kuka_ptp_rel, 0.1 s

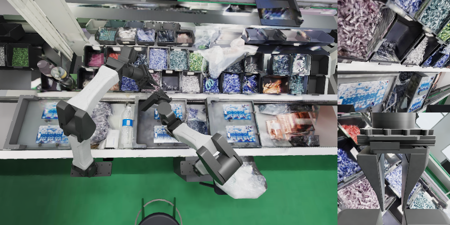R joints 39 91 36 43 21 -39, 385 -76 243, 94 30 -18, 34 -66 67, 1. L joints -25 124 113 -49 33 -58, 397 -43 269, 15 -67 -73, 35 -66 67, 25. Camera 36 -67 956, 31 -6 -95, -1 -100 6

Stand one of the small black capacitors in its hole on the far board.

R: PTP_REL {A1 0.15, A2 -0.65, A3 -0.21, A4 -0.49, A5 0.06, A6 0.17}
R: GRIP(0.0)
L: PTP_REL {A1 0.21, A2 -0.76, A3 -0.87, A4 0.22, A5 0.13, A6 1.20}
L: GRIP(24.4)
